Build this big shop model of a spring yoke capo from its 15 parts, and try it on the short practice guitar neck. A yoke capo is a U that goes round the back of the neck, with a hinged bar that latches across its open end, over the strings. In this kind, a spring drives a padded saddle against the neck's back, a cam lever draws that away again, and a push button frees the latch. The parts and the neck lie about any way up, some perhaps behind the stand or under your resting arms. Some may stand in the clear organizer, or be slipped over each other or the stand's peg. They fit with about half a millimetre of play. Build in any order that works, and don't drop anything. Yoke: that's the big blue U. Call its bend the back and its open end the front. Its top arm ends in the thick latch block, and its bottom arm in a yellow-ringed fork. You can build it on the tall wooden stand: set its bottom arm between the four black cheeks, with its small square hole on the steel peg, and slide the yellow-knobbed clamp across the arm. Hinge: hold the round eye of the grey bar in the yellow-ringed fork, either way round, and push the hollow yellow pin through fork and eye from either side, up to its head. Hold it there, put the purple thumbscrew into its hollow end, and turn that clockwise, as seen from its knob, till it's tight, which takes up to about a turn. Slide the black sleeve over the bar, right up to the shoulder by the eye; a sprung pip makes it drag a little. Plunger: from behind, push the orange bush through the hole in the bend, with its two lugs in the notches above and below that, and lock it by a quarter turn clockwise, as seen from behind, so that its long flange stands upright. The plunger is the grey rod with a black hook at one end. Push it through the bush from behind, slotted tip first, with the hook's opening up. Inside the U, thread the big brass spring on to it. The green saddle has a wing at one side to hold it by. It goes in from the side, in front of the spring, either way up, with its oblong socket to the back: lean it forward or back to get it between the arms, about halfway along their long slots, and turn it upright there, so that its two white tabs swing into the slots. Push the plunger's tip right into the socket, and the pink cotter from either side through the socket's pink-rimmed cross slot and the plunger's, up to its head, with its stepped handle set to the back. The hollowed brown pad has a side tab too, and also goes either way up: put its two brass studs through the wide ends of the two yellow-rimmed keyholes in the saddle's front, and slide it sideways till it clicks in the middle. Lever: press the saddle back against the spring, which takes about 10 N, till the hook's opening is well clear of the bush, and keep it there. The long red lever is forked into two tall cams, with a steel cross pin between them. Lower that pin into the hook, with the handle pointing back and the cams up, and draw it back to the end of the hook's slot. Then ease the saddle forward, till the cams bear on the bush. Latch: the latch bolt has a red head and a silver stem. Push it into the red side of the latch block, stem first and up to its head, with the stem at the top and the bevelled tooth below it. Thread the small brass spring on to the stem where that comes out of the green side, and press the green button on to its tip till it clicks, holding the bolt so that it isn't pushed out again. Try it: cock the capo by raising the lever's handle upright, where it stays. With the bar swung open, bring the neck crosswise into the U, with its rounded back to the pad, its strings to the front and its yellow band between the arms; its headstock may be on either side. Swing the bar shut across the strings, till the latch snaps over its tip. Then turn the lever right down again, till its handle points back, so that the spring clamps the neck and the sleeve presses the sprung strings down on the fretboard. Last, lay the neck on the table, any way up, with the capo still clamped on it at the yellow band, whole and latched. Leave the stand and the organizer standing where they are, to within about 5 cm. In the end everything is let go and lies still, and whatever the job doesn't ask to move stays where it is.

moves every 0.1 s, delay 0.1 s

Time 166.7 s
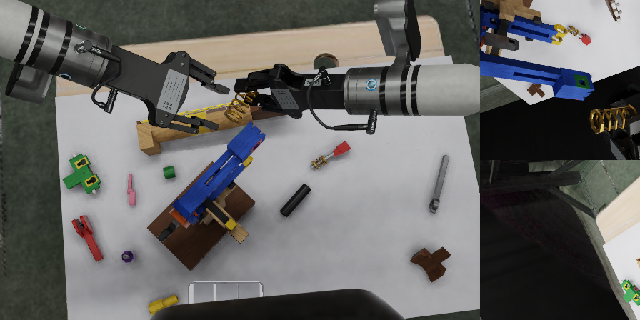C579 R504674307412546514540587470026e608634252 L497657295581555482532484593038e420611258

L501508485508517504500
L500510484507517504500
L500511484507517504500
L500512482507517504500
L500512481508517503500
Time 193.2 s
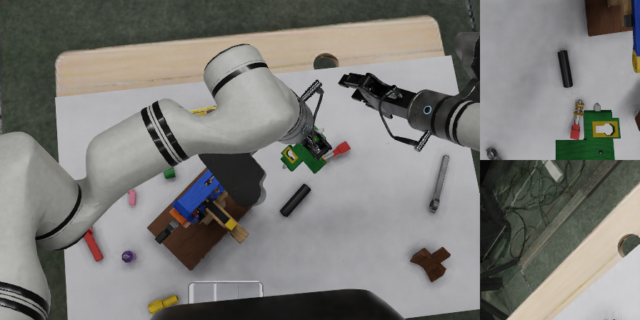C579 R548708320450573546565567465033e618607260 L531696297532594510439512578032e459623264

L504502493
L503502494499499500490e497494503
L503502495499498500490e498492504
L503500497
L502501496499499499490
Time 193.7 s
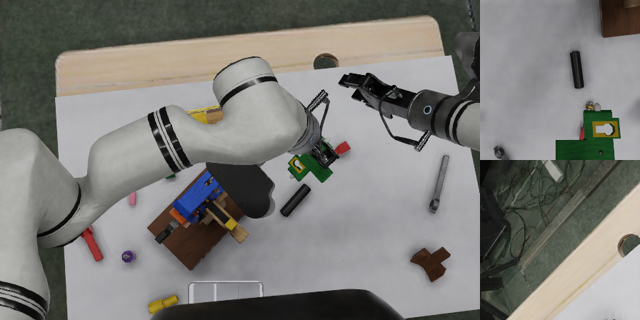C579 R548708320450573546565567465033e618607260 L534697294533594510437514576032e459622264

L501501497
L500501498
hold
hold
R503493488506499502492
R507486475512499503492
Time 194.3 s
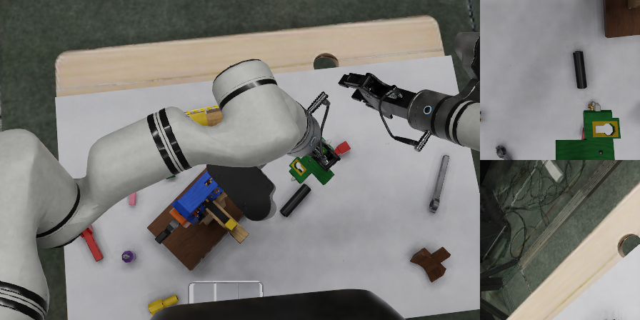C579 R547707320449572548565568467031e619608257 L534697293533594509437515576032e459622264

R510493474508501502495
R507494475509502503500
R502488472514500504500
R502497473508500503500
R500497473509501504500
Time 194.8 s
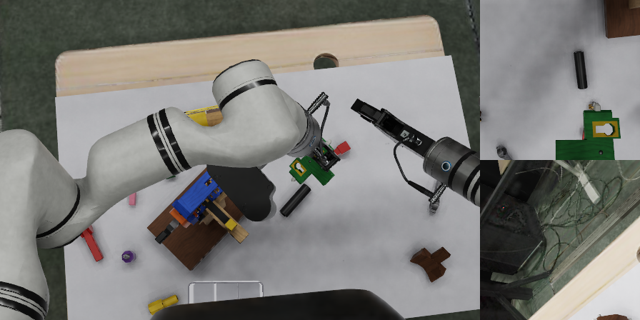C579 R550701308445558561562577483025e625621226 L534697293533594509437515576032e458622264

R497490470514500505500
R497499472507501505500
R494497476508502505500e445525443
R493493472514501504500
R492498475507501506500
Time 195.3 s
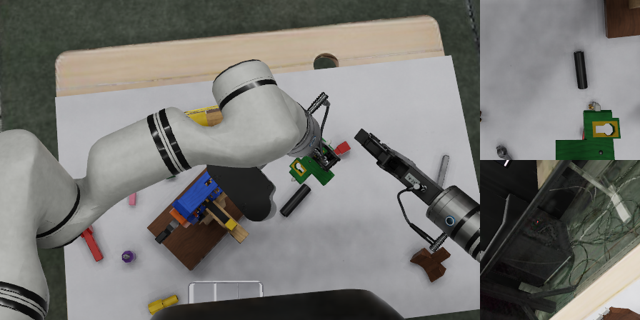C579 R549697295442541571559581502025e607636192 L534697293533594509437515576032e458622264

R492495480507502507500
R493495478512501503500
R491497477509501505500
R493496484508501505500
R494498487506501503500
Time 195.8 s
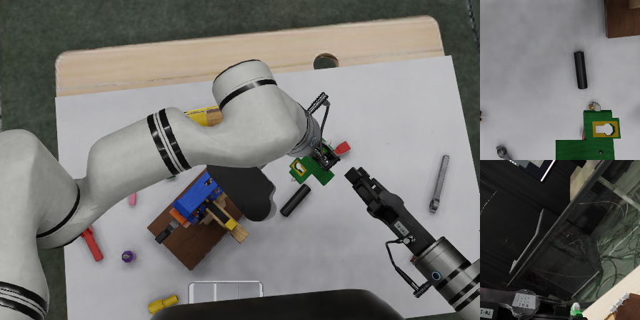C579 R545696283440524576553583516025e587640181 L534697293533594509437515576032e458622264

R494498490505501502500
R496498492505500502500
R497499494503500502500
R497499495503500501500e503500501
R497499495503500501500e505499501
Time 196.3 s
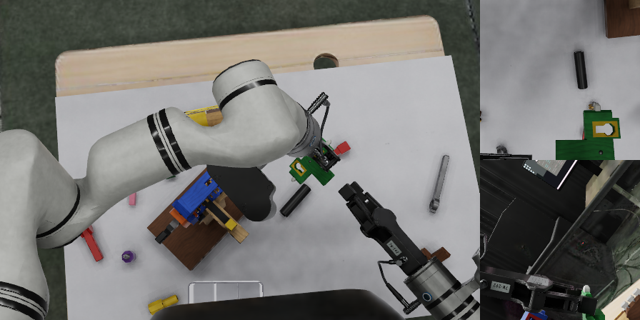C579 R543696278440516578551583522025e582642181 L534697293533594509437515576032e458622264

R498500495502500501500
R498499495503500501500
R497499496
R499498499
Re504499500
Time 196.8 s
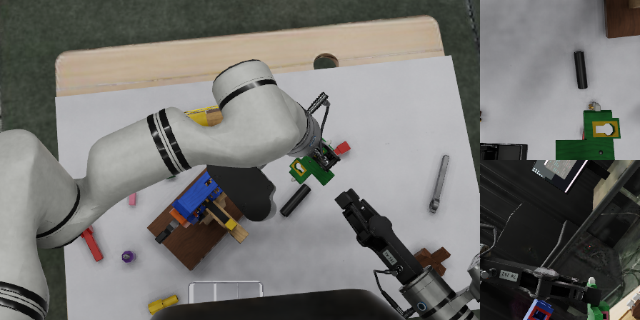C579 R542696275439512579550583525025e582642181 L534697293533594509437515576032e458622264

hold
hold
hold
hold
R494502506499500500500
R489505510498500501500
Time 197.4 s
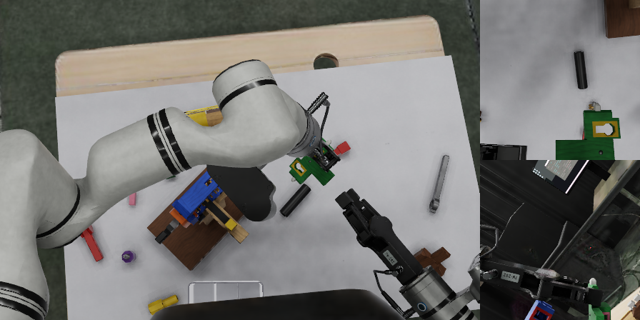C579 R541696276440512579550583525025e583642181 L534697293533594509437515576032e458622264

R488504509
R491503508
R493502507
R494502506e507501504
R496501504e509500503
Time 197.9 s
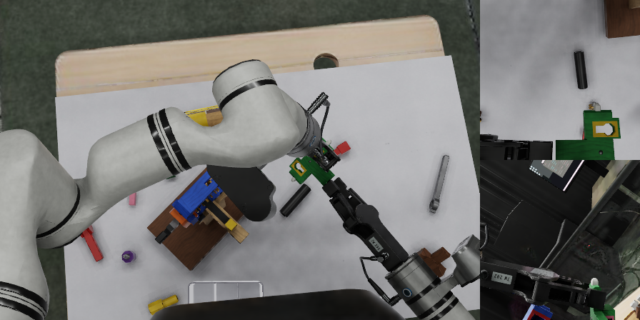C579 R537698280439513579549584524025e582644183 L534697293533594509437515576032e458622264

R499501503
R498502504
R496501505
R496500505
R496501503
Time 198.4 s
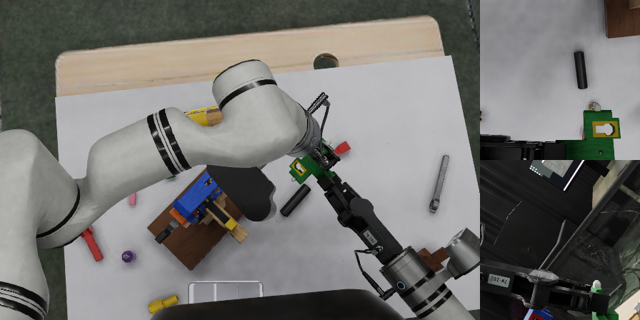C579 R535698282440513579549584524025e584644185 L534697293533594509437515576032e458622264

R497500502e506500503
Re507499502
R502501500
hold
hold
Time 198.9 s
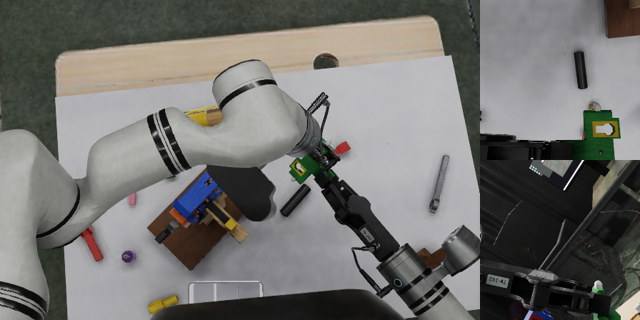C579 R535698283439513579549584524025e585644186 L534697293533594509437515576032e458622264

hold
R500500500500500501475
R500500500500500501475
R500500500500500500488
R500499501500500500493
R500499501500500500493
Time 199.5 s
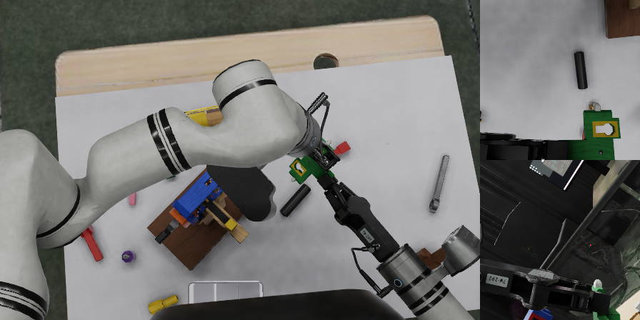C579 R535698283439513578549584524008e585645186 L534697293533594509437515576032e458622264

R500499500500500500493
R500499500
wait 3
L500500500500500500514
L500500500500500500514
L500500500500500500511
